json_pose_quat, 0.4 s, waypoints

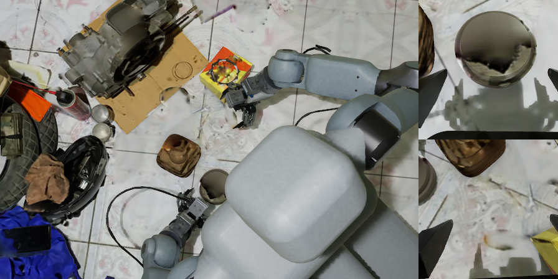R 286 -160 119, 17 53 -83, 93 -35 -3, 100. L 145 64 59, 10 -66 -74, -99 -14 0, 100. Camera 78 116 1739, 12 -11 -99, -69 -72 0
{"right": {"position": [0.286, -0.160, 0.119], "rotation": [0.178, -0.790, -0.540, -0.232], "gripper": 0.100}, "left": {"position": [0.145, 0.064, 0.059], "rotation": [0.234, 0.703, -0.614, 0.272], "gripper": 0.100}}

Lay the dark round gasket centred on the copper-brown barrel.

{"right": {"position": [0.382, -0.251, 0.106], "rotation": [0.109, -0.873, -0.419, -0.224], "gripper": 0.101}, "left": {"position": [0.144, 0.063, 0.059], "gripper": 0.101}}
